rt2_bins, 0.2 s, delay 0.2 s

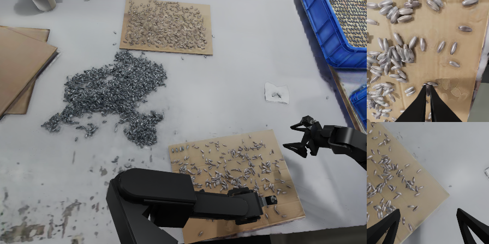R 487 -196 119, 37 49 -79, 82 -58 2, 79. L 269 23 45, 1 -12 -99, -100 -9 0, 6. Camera 259 284 820, 39 -12 -91, -8 -99 10

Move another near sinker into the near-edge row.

0 128 128 128 128 128 128 51 117 145 128 128 127 128 255
